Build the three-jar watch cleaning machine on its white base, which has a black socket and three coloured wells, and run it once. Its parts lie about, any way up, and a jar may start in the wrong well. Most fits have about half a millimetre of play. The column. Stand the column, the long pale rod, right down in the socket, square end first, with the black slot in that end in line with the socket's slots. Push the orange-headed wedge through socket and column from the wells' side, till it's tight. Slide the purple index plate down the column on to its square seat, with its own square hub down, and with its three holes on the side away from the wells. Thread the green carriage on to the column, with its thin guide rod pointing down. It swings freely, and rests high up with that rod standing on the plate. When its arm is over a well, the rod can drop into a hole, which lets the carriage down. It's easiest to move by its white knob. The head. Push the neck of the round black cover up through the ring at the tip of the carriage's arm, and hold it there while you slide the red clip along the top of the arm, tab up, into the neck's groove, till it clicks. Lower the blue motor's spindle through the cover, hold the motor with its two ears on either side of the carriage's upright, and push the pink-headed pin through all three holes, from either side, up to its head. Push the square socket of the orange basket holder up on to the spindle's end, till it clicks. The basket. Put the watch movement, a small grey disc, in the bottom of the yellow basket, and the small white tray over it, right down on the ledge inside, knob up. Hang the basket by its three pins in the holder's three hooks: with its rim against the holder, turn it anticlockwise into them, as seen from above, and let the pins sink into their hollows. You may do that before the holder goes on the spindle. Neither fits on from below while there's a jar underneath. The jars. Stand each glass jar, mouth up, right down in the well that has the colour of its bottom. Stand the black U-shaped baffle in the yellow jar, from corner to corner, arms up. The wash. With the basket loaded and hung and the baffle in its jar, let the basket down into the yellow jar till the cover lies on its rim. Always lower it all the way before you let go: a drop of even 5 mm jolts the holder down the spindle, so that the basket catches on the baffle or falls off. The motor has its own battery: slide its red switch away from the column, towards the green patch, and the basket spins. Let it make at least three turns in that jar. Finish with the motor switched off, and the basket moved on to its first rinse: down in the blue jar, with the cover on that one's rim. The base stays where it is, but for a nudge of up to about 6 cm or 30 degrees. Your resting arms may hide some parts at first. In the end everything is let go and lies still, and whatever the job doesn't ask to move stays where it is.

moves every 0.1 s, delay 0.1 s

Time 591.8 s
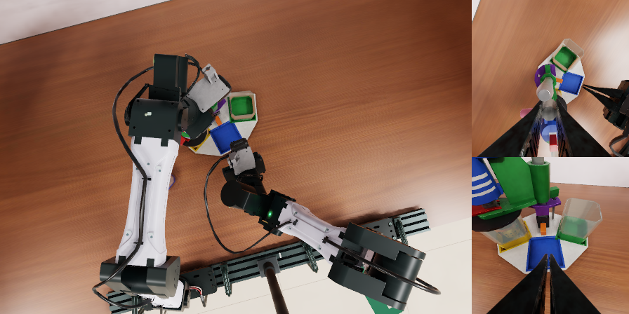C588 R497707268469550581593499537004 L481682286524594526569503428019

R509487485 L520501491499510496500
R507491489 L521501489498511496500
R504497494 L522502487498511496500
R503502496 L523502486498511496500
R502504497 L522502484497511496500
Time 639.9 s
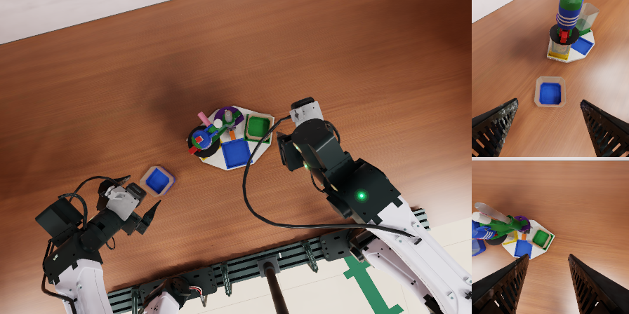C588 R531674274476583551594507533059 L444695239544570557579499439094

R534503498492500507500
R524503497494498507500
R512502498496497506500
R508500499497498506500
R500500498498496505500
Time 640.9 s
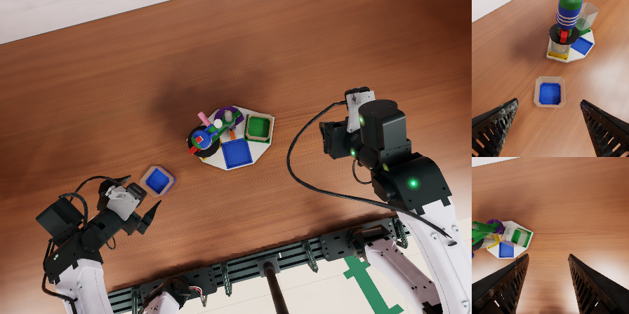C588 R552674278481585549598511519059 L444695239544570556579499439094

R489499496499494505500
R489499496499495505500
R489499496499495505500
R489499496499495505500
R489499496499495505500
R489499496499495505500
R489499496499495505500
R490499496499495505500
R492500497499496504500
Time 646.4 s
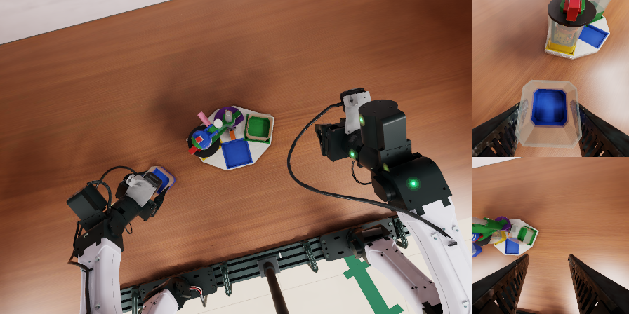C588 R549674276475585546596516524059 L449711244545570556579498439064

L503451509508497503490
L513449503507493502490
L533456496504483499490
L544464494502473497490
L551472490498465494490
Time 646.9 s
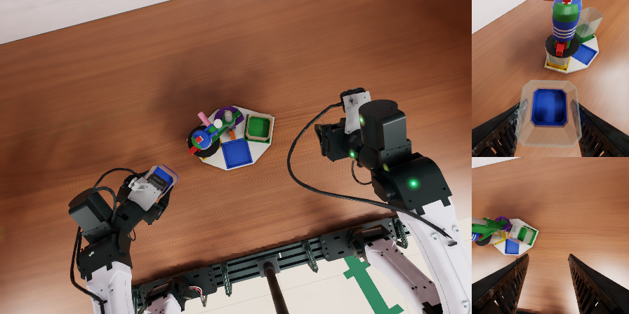C588 R549674276475585546596516524059 L457695244539567563582506443064

L546477489495458491490
L544481499494452490490
L543482508495448491490
L543488520499448493490
L543486531506449495490
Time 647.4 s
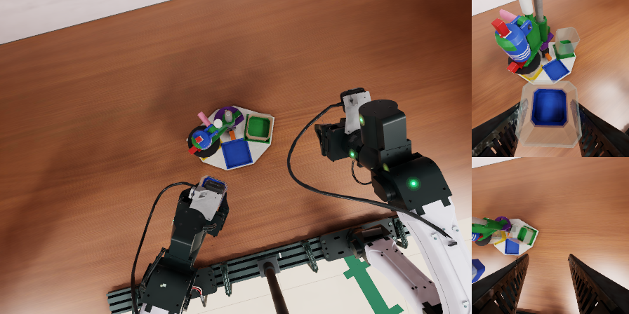C588 R549674276475585546596516524059 L489691239522574564595497470064

L543492533509452496490
L546492534511456496490
L532492536513464496490
L519493539514470495490
L494499533511480498490
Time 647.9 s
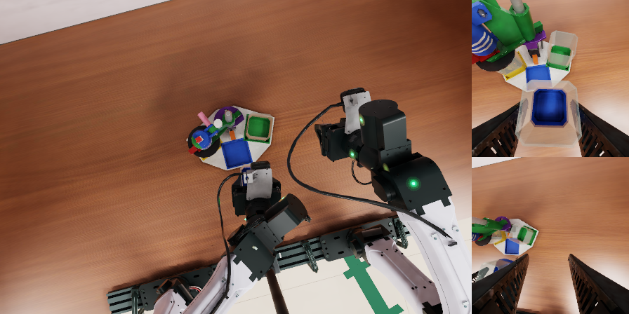C588 R549674276475585546596516524059 L511697247492576565599499512064

L480504527508488501490
L474503523506493503490
L470507522504495505490
L473509521503497506490
L475508520502499506490
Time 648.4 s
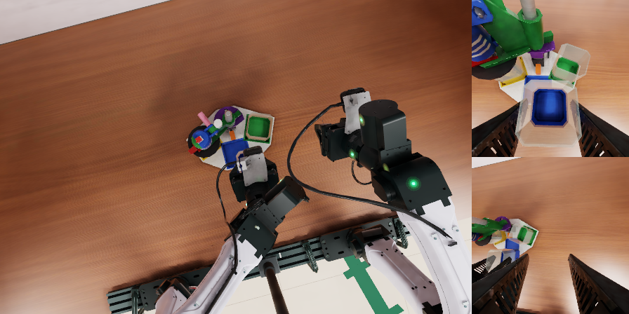C588 R549674276475585546596516524059 L508701256487572568597494525064

L476506517502498506490
L476505515503498507490
L482502510503498506490
L485499506502498506490
L488497504502498505490
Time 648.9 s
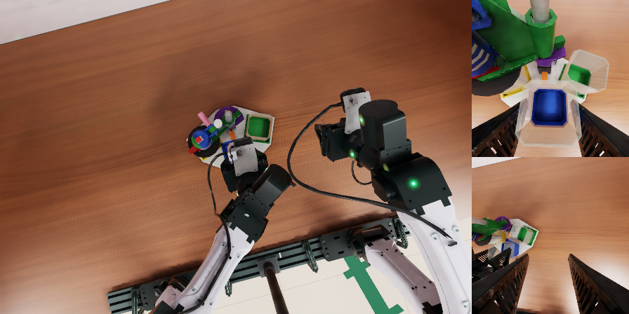C588 R549674276475585546596516524059 L503705261485572568597496525064

L489496505502498504490
L489496505502498504490
L489496505502497504490
L489496505503497504490
L489495505503497504490
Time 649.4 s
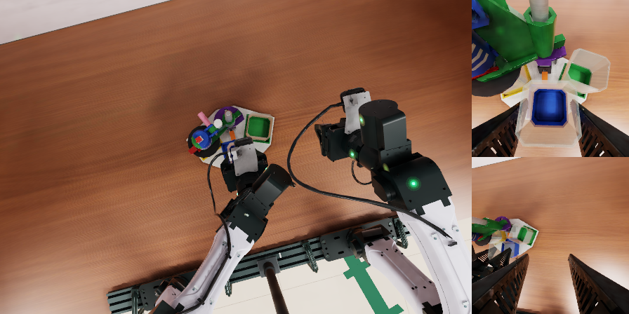C588 R549674276475585546596516524059 L503705261485572568597497525064

L489495505503497504490
L489495505503497504490
L489495505503497504490
L489495505503497504490
L489495505503497504490
L490495504503497504490
L492496503502498503490
L496497502
L497497501
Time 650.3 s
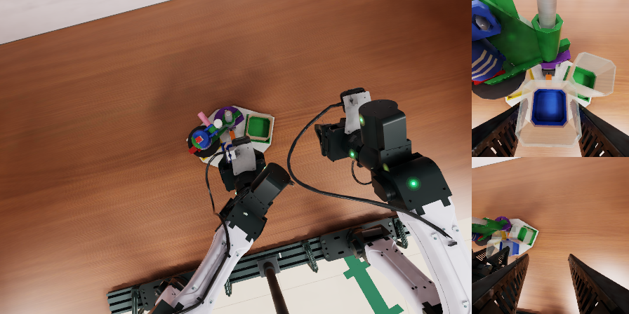C588 R549674276475585546596516524059 L501705262482570569596499526064

L498497501
L498497501
L498497501
L498497501
L498497501
L498498501
L499498501
L499498501
L500498501
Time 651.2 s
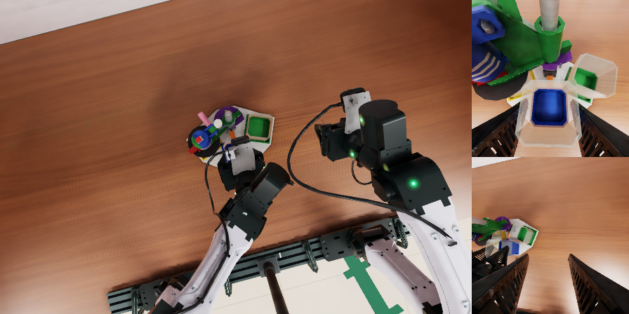C588 R549674276475585546596516524059 L500704262481570569596500527064

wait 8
L502503499
L504508498501501500490
L504511498
L503515496
L501518494
L501516495
L501514495
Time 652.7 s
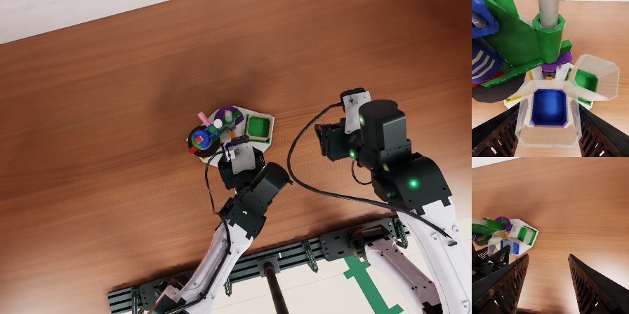C588 R549674276475585546596516524059 L501706263481568570596499527064

L502513495
L501512495
L499511496499500501490
L499509496
L500509495
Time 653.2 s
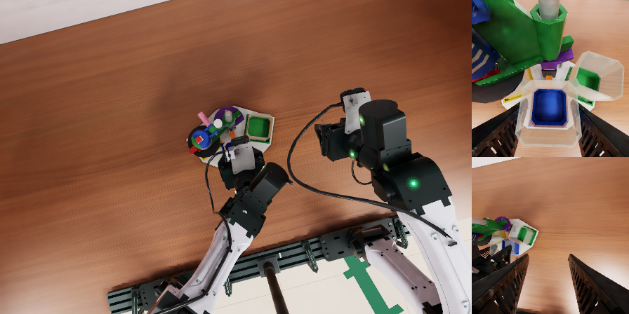C588 R549674276475585546596516524059 L501707263481568571596499527064

L500508495
L501508495
L501508496
L501508496
L501508496
L501508496
L501508496
L501507496
L501505497
L500505497
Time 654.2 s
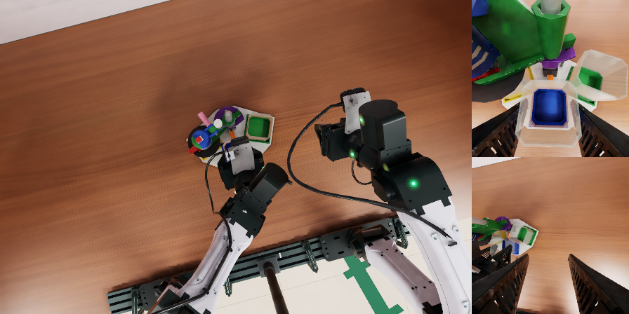C588 R549674276475585546596516524059 L500708263480568571596499528064

L500505497
L500505497
L499505498
L499505498
L500505497
L500505497
L500505497
L500505497
L501497498501500498490
L503488497503500496490
L503488496503500496490
L503487496503500496490
L502496497501501498490
L500506497498501501490
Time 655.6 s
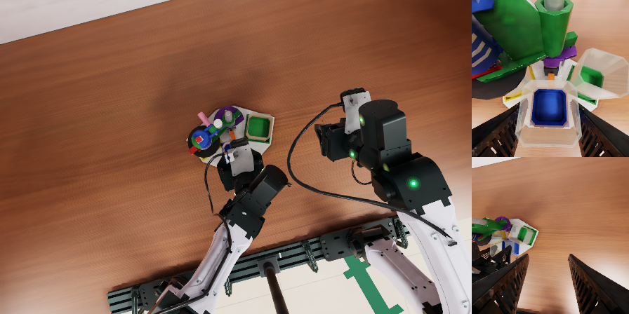C588 R549674276475585546596516524060 L500708262480568571596499528064

L500506497
L500505497
L500505497
L500504497
L500504497
L500504497
L500504497
L500504497
L500504497
L500504497
L500504497
L500504497
L500504498
L501503498
L501503498
L501503498
L501503498
L501503498
L501503498
L500503498
L500503498
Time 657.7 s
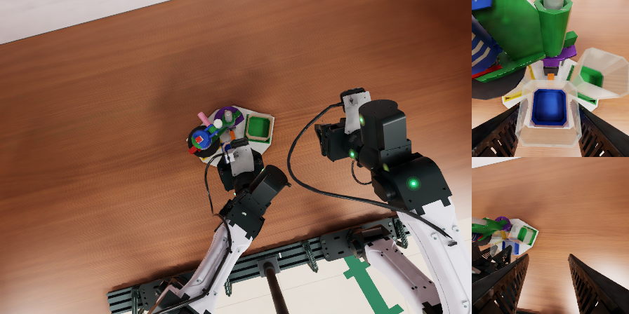C588 R549674276475585546596516524060 L500709262480568571596499528064

L500503498
L501503500
L502504501
L501504500
L501502500
L501502500
L501502500
L501502500
L501502500
L501502500
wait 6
L498507496498500501490
L496512492496500502490
L497506494497501501519
L499501495498501500519
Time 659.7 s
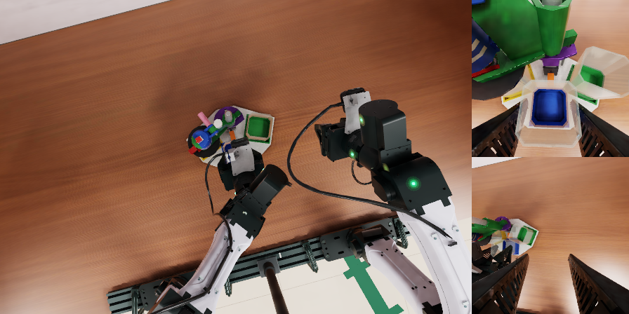C588 R549674276475585546596516524060 L500710261480568570596501527067

L500495498500500499512
L504480507506499496500
L507471499507499495500
L510462490508498495500
L511454486509498494500
